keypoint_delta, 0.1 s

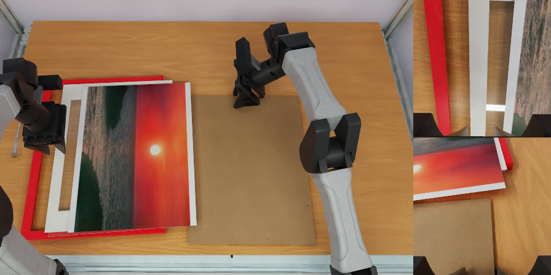R 100 827 480, -76 65 -9, 1 14 99, 43. L -360 779 302, 0 100 9, 100 -1 6, 36. Camera 843, 1 92 40, 100 -2 0

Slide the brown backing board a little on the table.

R495493493502499501501501492 L500500500496500500505500500
